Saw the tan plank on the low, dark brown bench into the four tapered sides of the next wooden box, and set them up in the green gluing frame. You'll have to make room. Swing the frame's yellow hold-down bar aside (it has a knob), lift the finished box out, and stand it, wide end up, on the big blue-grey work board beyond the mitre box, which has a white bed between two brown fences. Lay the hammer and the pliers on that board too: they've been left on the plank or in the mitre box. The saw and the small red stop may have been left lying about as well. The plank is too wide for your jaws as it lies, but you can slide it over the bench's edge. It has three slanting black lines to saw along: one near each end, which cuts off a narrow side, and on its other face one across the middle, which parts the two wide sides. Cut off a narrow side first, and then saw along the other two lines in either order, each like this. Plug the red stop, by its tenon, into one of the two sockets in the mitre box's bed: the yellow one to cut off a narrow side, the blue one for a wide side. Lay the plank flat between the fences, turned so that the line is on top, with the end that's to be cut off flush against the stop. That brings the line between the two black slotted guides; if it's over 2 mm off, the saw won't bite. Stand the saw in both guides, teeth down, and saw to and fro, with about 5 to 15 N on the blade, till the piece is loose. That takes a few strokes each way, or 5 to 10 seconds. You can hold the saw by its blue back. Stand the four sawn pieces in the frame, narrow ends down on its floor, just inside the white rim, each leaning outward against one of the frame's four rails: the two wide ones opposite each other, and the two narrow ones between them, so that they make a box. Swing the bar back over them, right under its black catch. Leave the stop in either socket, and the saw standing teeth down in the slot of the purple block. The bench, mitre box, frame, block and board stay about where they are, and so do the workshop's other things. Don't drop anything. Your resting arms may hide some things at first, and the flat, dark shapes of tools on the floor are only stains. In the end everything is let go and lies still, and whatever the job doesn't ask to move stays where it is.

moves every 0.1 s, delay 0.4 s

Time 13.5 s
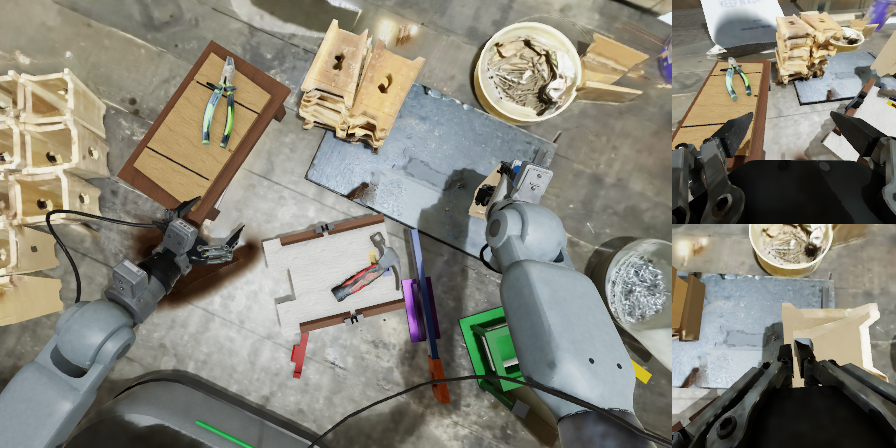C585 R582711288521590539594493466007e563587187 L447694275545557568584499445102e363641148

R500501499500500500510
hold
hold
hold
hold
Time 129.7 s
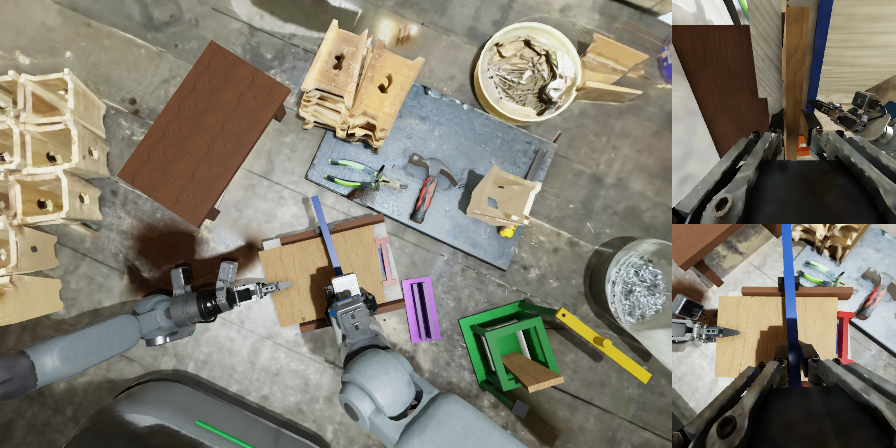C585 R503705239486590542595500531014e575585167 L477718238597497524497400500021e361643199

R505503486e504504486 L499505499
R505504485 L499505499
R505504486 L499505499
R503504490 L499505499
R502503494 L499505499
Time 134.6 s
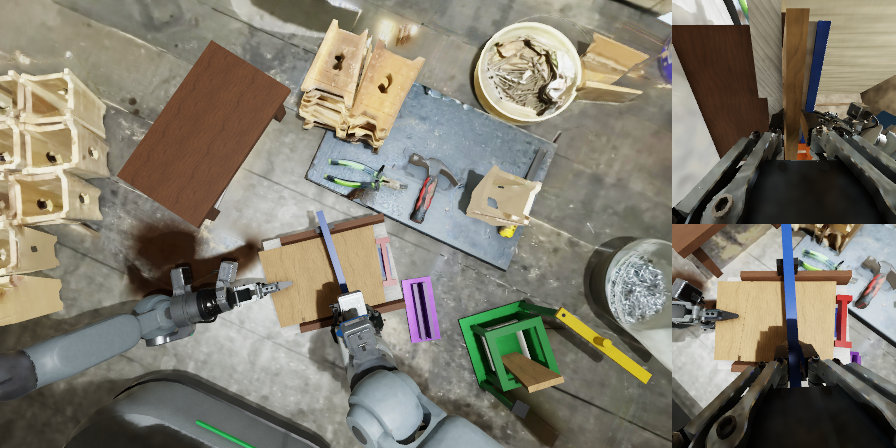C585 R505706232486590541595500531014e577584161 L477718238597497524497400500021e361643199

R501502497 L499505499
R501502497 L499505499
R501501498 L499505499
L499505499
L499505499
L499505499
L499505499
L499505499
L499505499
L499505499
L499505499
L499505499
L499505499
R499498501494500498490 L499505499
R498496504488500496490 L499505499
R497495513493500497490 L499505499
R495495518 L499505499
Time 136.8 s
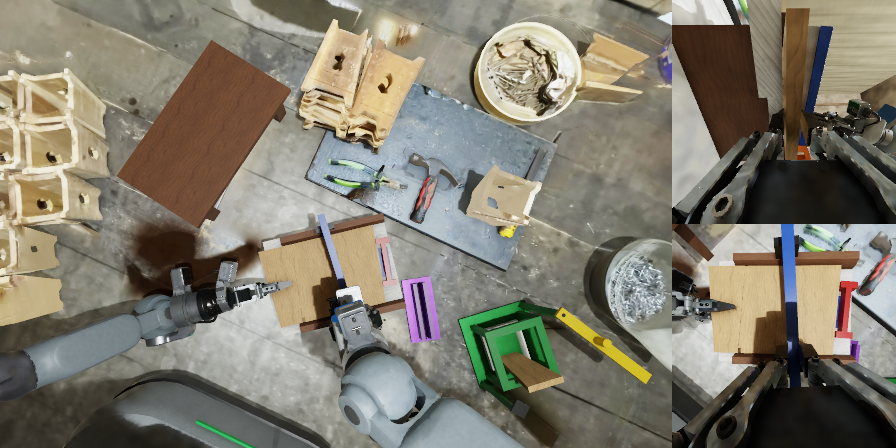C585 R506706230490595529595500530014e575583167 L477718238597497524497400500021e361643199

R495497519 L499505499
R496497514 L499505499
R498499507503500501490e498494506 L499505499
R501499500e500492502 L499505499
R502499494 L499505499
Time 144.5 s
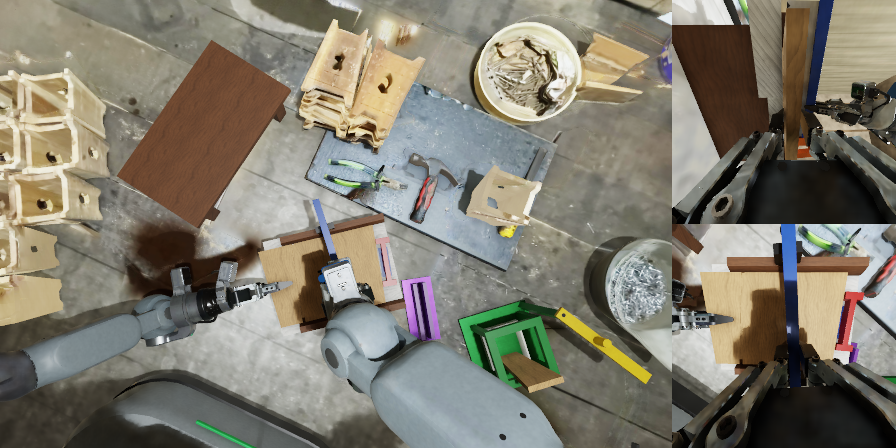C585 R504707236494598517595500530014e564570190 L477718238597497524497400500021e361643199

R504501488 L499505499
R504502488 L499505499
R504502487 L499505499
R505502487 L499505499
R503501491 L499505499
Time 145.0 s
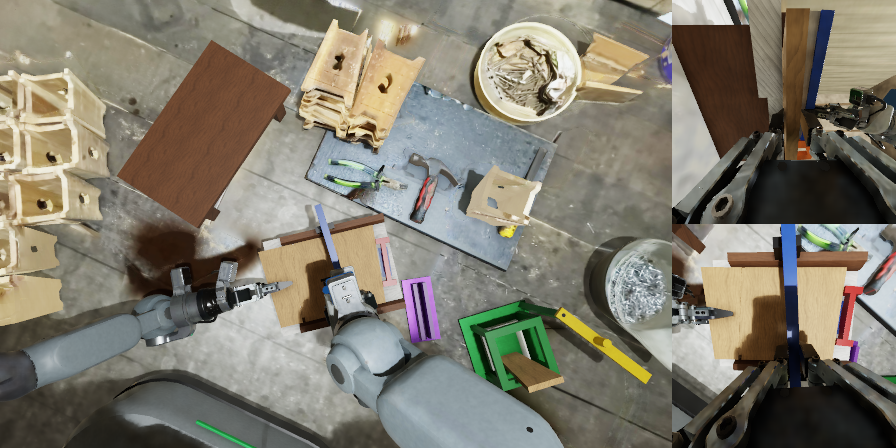C585 R505707233493598519595501530014e566569188 L477718238597497524497400500021e361643199

R501500498 L499505499
L499505499
R500500502 L499505499
R500500502 L499505499
R500500502 L499505499
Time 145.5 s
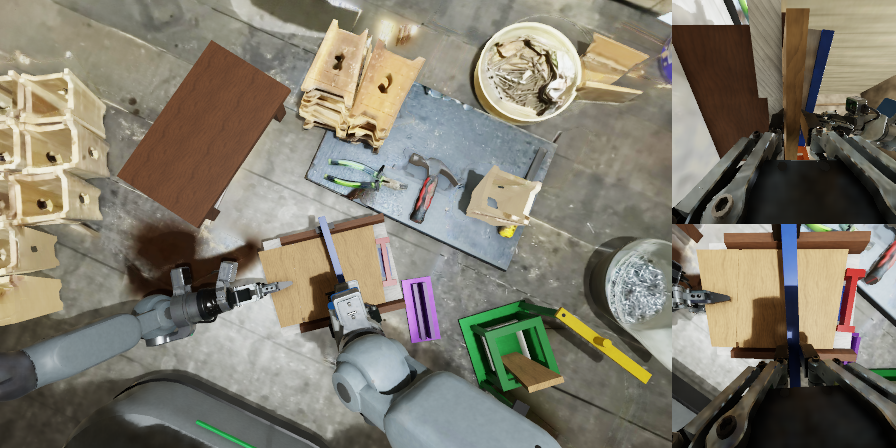C585 R506708227493598519595501530014e568569185 L477718238597497524497400500021e361643199

R500500502 L499505499
R500500502 L499505499
R500500502 L499505499
R500500502 L499505499
R500500502 L499505499
R500500502 L499505499
R500500502 L499505499
R500500502 L496504498
R500500502 L494503497
R500488502 L493504497
R500475502 L492505497
R498464506 L494504498
R496461510 L497502498
R507471514497499499490 L498501498
R517482518492499497490 L498501498
R515489522496500497490e488482514
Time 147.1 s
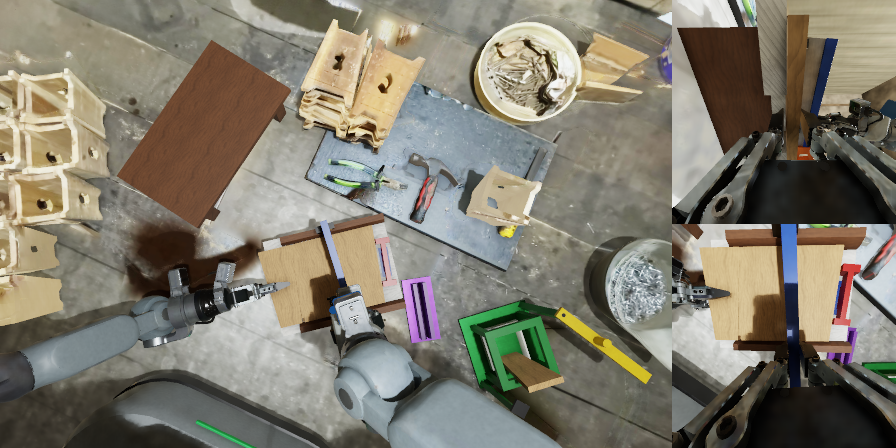C585 R507703225494598517595501530014e569565184 L475719237597499524498400500021e360643199

R505493518e492488509
R499496509
R498497507
R498496509
R498496509
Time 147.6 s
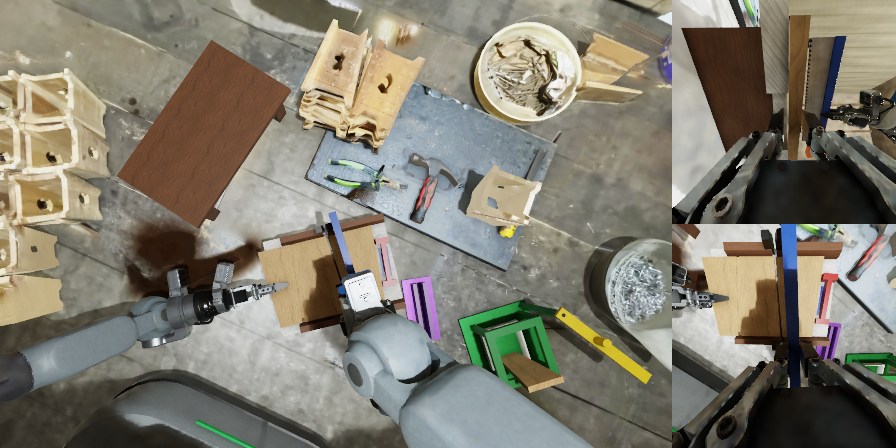C585 R512694228497600508595501531014e567556184 L475719237597499524499400500021e360643199

R498497507
R498497506
R498497506
R499498504
R499499503
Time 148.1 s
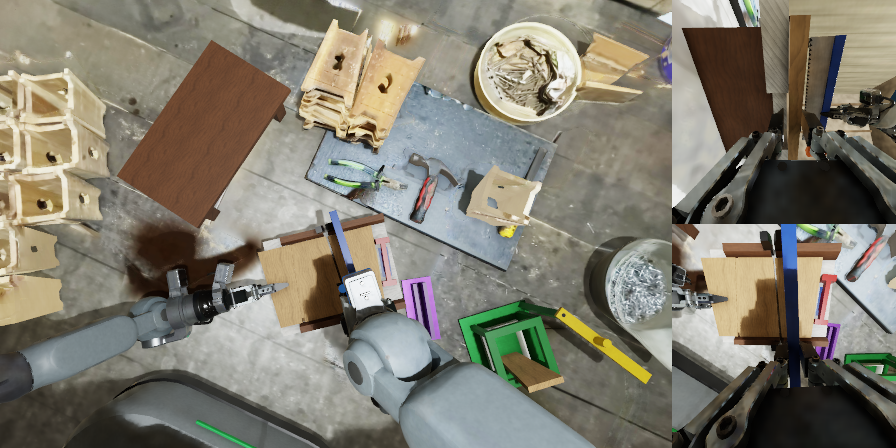C585 R512694228497600508595501530014e567555185 L475719237597499524499400500021e360643198

hold
hold
hold
hold
R512499503 L500500500500500500478
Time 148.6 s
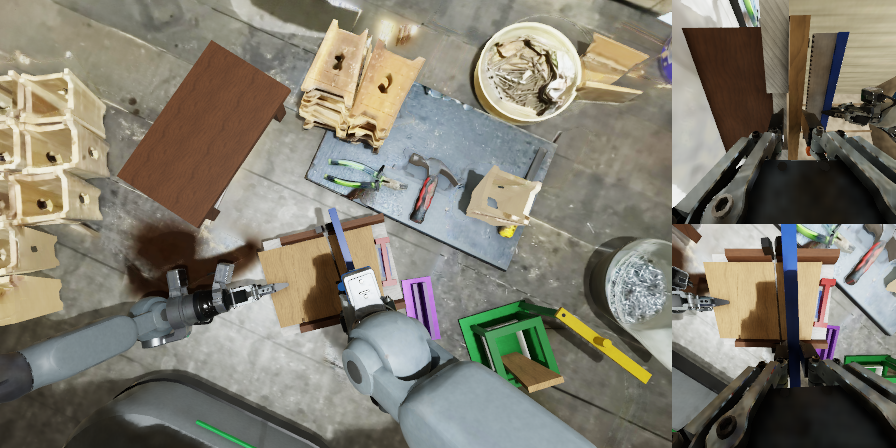C585 R512694230497600509595500531014e567555185 L475719237597499524499400500021e360643198

R524499506 L500500500500500500478
R534499507e500484495 L500500500500500500487
R534499507e497480499 L500500500500500500489
R535498508 L495500499500500500489
R534498508 L490499498500500500489
R521499503e498491499 L492499498
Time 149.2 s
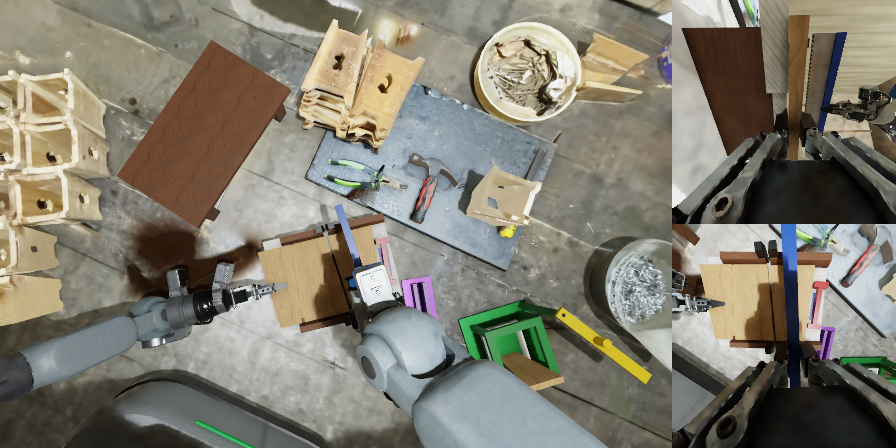C585 R517693231496599509595501531014e568554183 L475719237597499524499400500012e359643198

R509500501e495492504 L498500499
hold
R502501499
hold
hold
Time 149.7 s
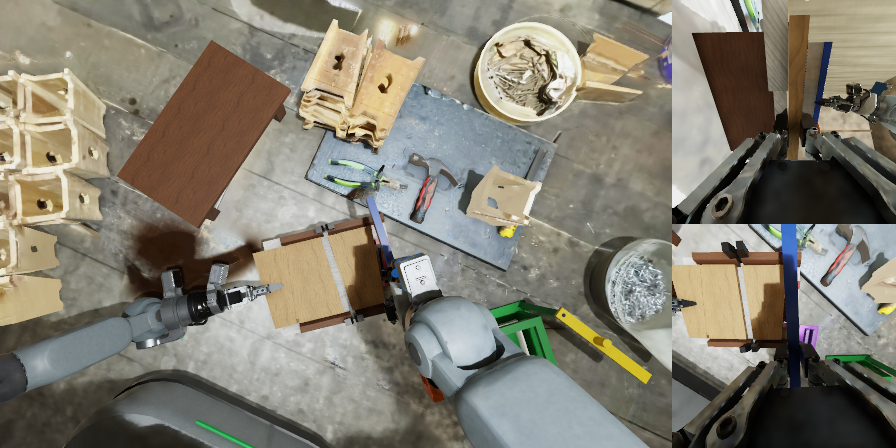C585 R530692235496599509595501531014e567548181 L472719236597499524499400500012e358642198

hold
R507507494500502500490 L501489500
R512513490 L501479500
R523524479500505500490e504507497 L500469500
R529532473500507500490e506511495 L502466500
R534537469498507499490 L500462507492496498490
R532538471499507500490 L497459513483491496490
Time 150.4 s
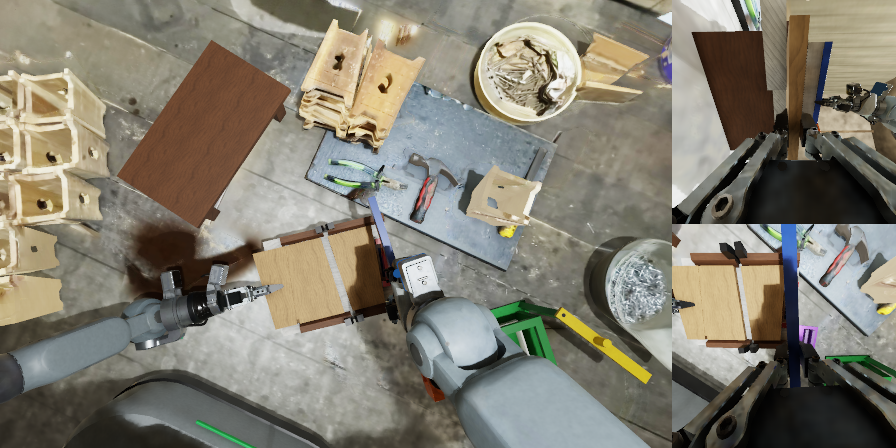C585 R531693234497599510595500530014e567548181 L472718236597500524500400501012e356640198

R528541476500506500490 L497456513480490495490e471478487
R525545477499505500490 L498456512479491495490
R517537483499504500490 L497455512479491495490
R513528489499503500490e505524494 L497455512480491496490
R506514495e504514494 L499461510483492496490
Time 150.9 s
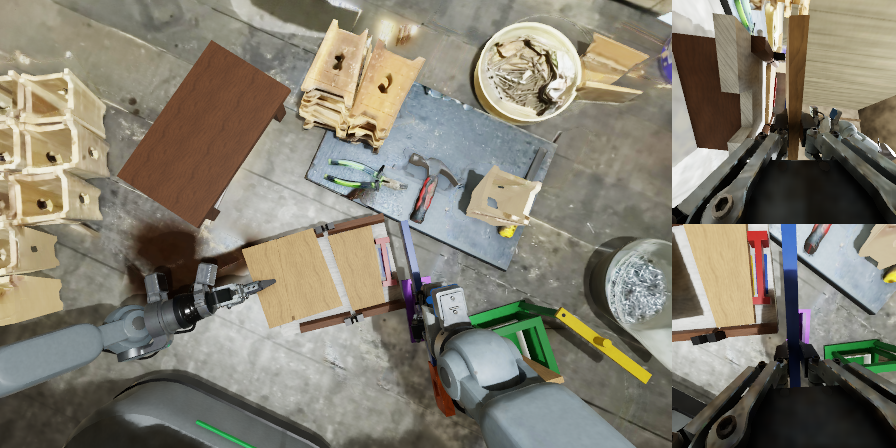C585 R545709223498599511598500520014e571555178 L470703240595504532498401517012e343631198

R502505497 L500465508486493496490e486484494
L501479504493497498490e493492494
L501488501
L500497501
L500498500
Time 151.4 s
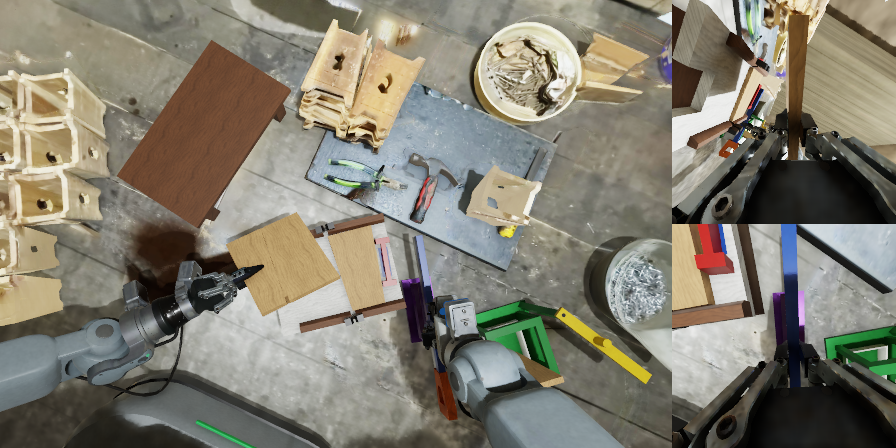C585 R552723217498599510599500515014e573566176 L467686247588514545488414550012e332620195

L501497500
L501497501
L501497501
L501497501
L500497501
L500497501
L500498501
L501498500
L501498500
R500508499 L500498501
R500516499 L500498501
R500521499 L500498500
R500522502 L501498500
R501519502 L501498501
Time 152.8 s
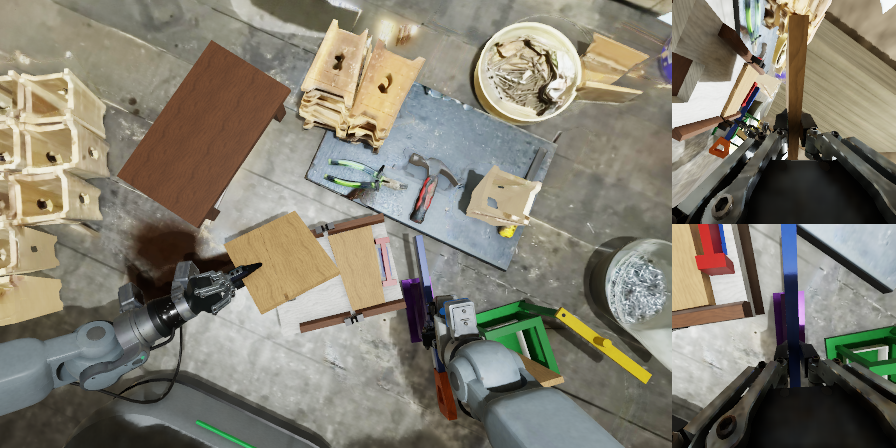C585 R552723217498599510599501515014e573567176 L467683247588514546487416553012e330618194

R500515501e499515500 L500498501
R500507502501500500523e501508498
R500502501501500500523 L500498500
R500500501500500500520 L501498500
R500500500500500500507 L501498501
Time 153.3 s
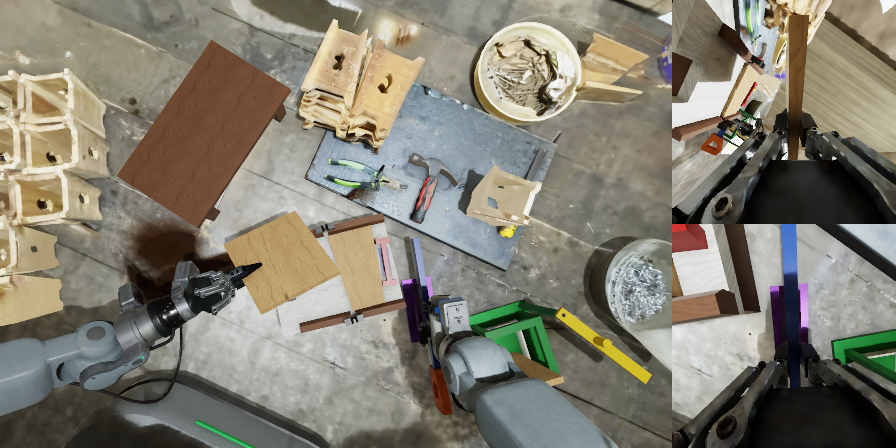C585 R552733216498599510599501515014e571574179 L467683247588514546487416553012e330618194

L500498501
hold
L500498500
L501498500
L501498501
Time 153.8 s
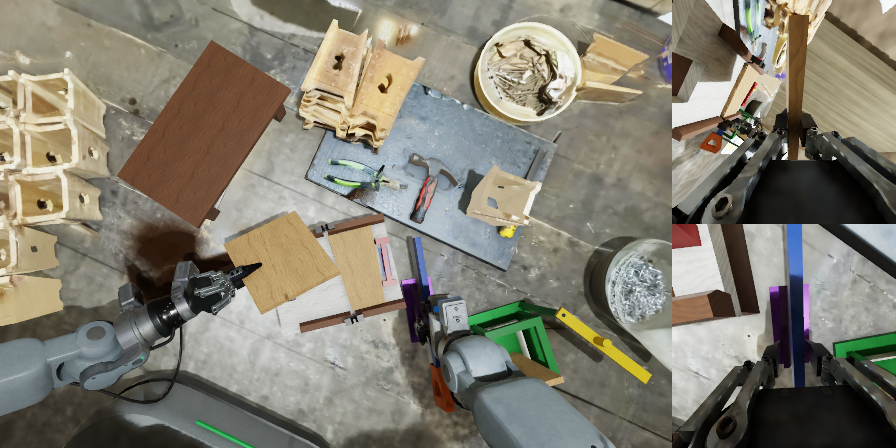C585 R552734217498599511599501515036e572575178 L467683247588514546487416553012e330618194

L500498501
hold
L501498500
L501498500
L500498501
L500498501
R500482498 L501498500
R501464496 L501498500
R487457501506490501500 L500498501
R471459505511479501500 L500498501
R456462503514472502500e509477479 L501498500
R453464506516468503500e508482479 L501498500
R451465505517469502500 L500498501
R453464507518470500500 L500498501
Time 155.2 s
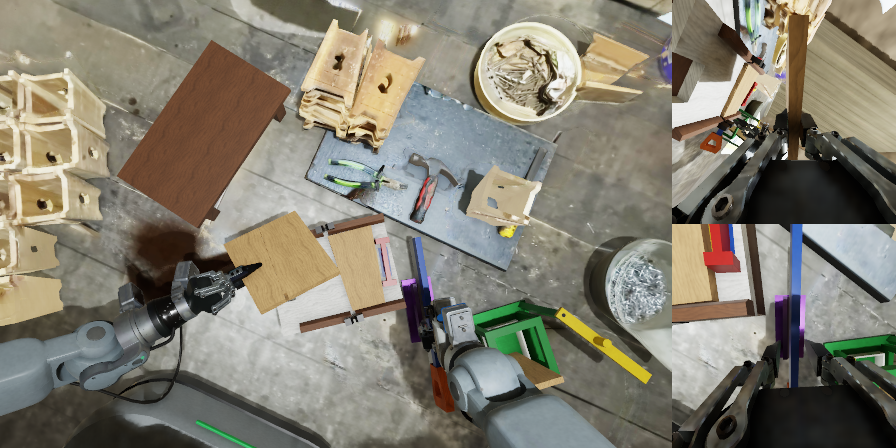C585 R550721218497599517597499525036e574565173 L467683247588514546487416553012e330618194

R453464506519470497500 L500498500
R454465506520471496500 L501498500
R452465505521471495500e500495497 L501498501
R454465506522473493500e500498498 L500498501
R455466507523475492500
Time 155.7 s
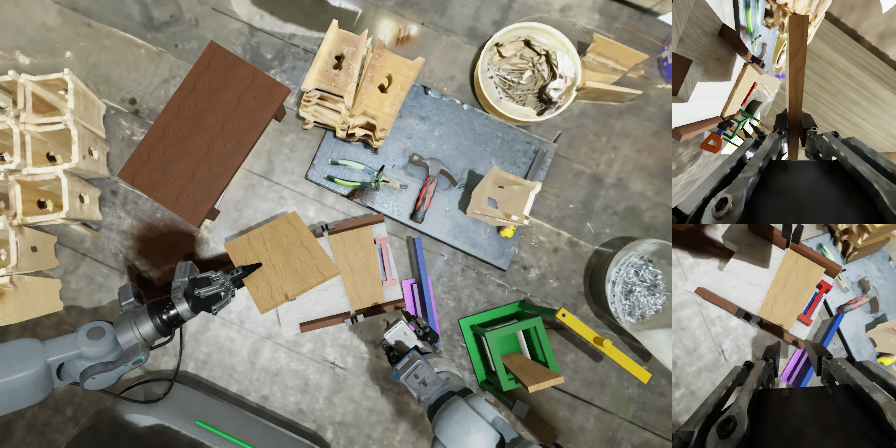C585 R527703223481589541568482571036e576556167 L467683247588514546487416553012e330618194

R454466506524475490500 L501498500
R455466505525477489500 L501498500
R454467505525478489500 L500498501
R463475503520482491500e493508516 L500498501
R472481502515487493500e495507512 L501498501
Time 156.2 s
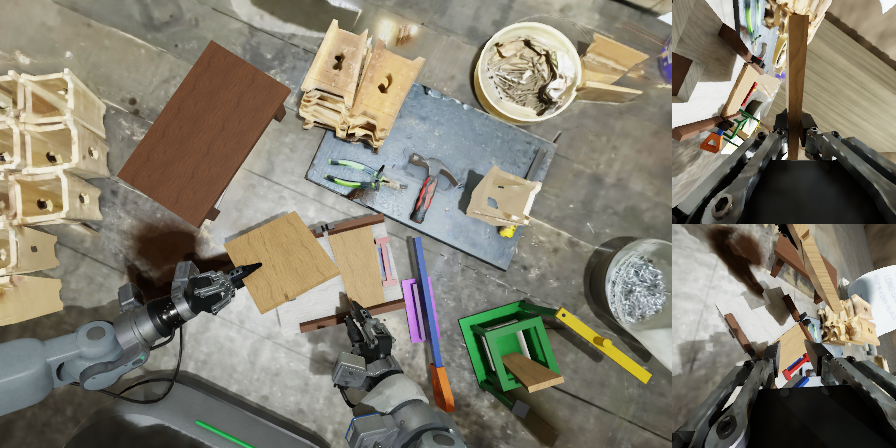C585 R505684228466571562521442578036e575553169 L467683247588514546487416553012e330618194

R487491502508494497500 L501498500
R494498500 L500498500
L500498501
L501498501
L501498501
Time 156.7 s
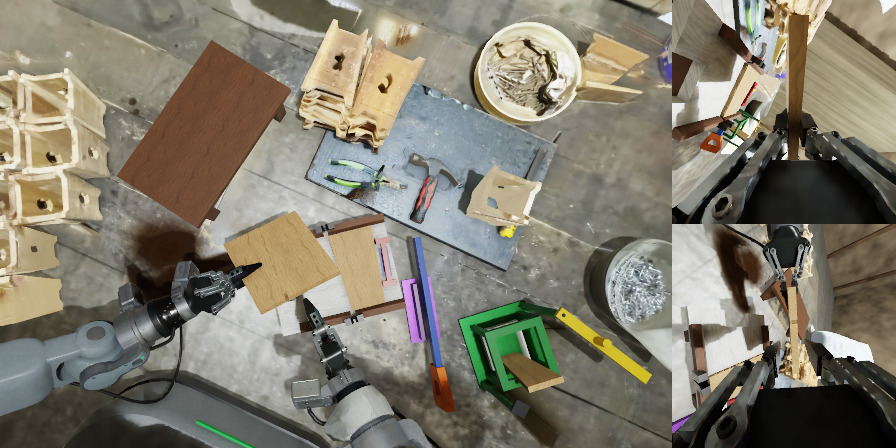C585 R487670231455553572488416554036e571555178 L467683247588514546487416553012e330618194

L500498500
hold
L501498501
L501498501
L500498500
L500498500
L501498501
L501498501
R496504507 L500498500
R491508514
R489511517500500499500 L500498501
R489512517 L501498501
R489511516 L501498501
R490511516 L500498500
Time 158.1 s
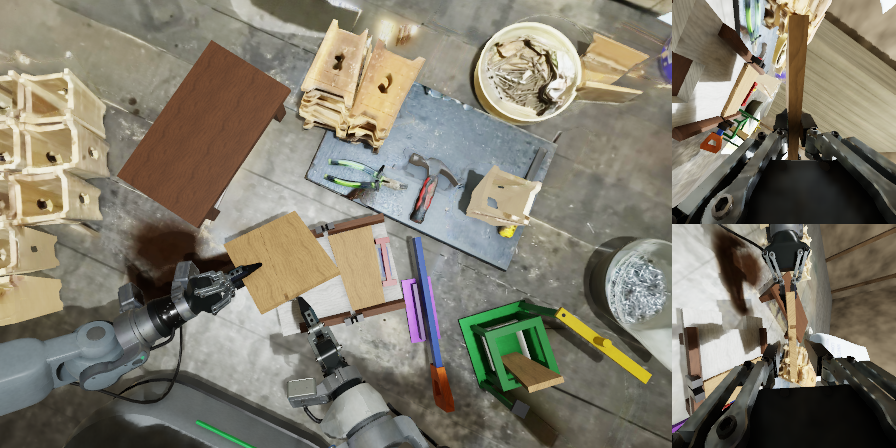C585 R485671233454552572487416553036e570557180 L467683247588514546487416553012e330618194

R495507510500500500464
R499503504500500500464 L501498501
R501501500499500500475 L501498501
R500500500499500500489
R500500500500500500489 L500498501
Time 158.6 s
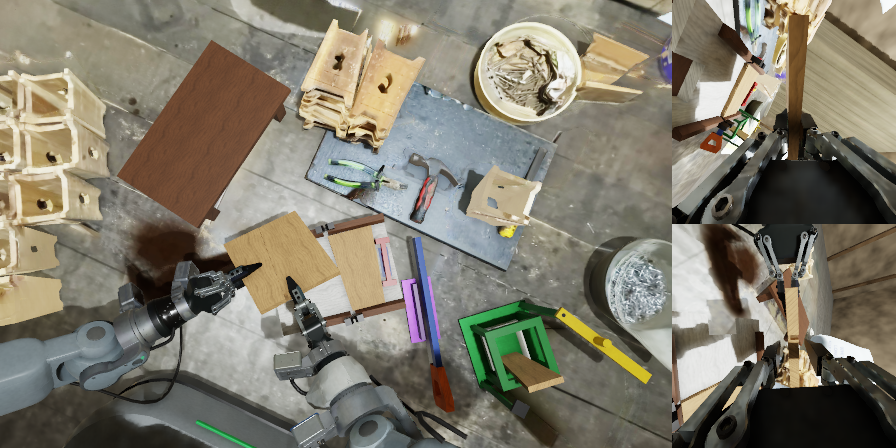C585 R480676241454552572487416553031e567563186 L467683247588514546487416553012e330618194

R500500500500500500489 L500498501
L500498500
L500498500
L501498500
L501498501
L500498501
hold
L501498500
L500498500
hold
L501498501
L501498501
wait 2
L500498500500500499525
L500498500500500499525
L500499501500500500521
L500501500500500501506
hold
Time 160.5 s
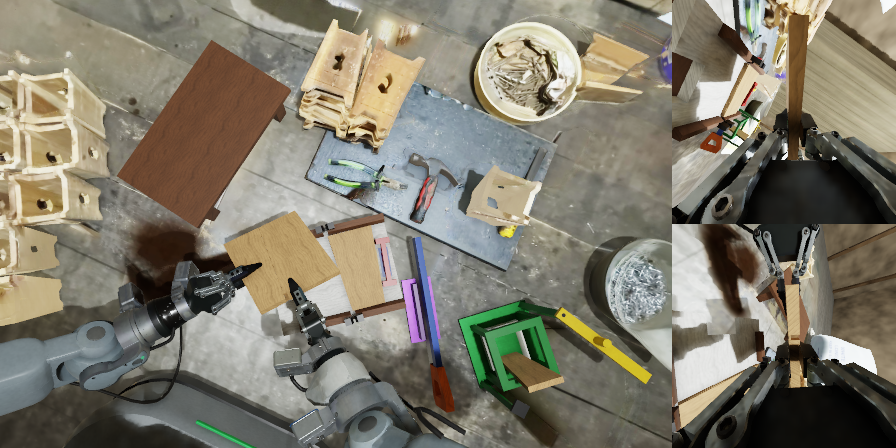C585 R480677241454553572487416553012e566563186 L467683247588514545486416553013e330618194

hold
L499502500
L491501496
L484499492
L476498486
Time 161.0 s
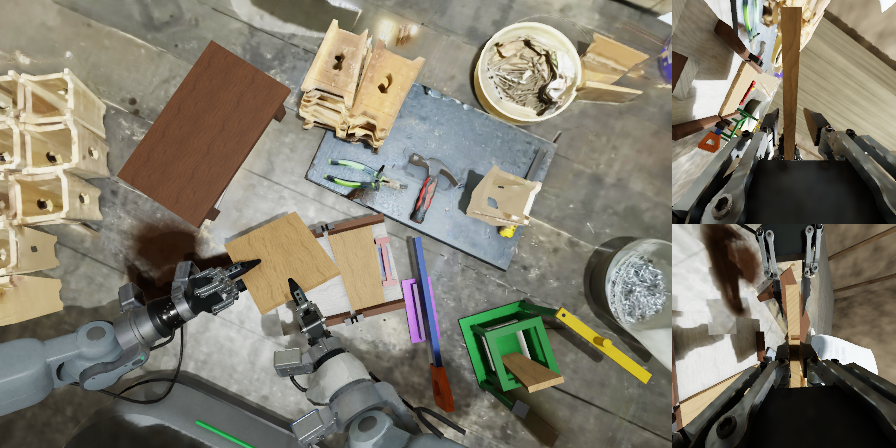C585 R480677241455553572487416553012e566563186 L467682247588514545486416553035e330617194

L471496482
R500499500496505506490 L474497483e487479493
R500500500492510513490 L480498486e490485492
R498499499484519526490 L489499493
R498500499477526536490 L495501497
R499498500476528539490
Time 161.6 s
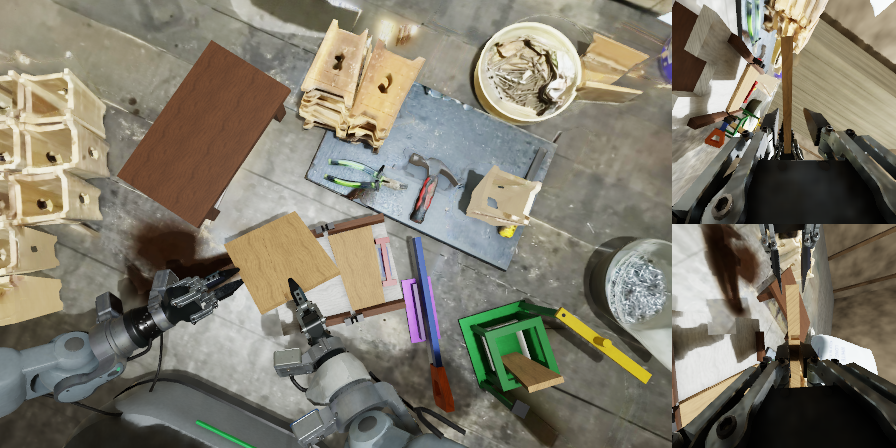C585 R480677241455553572489417554012e567564185 L457680243588514546486416552035e325610194

R497498500476528539490
R498498501476528539490
R497497501476528540490e511526463
R498497501476528540490e509526463
R499498501476529539490
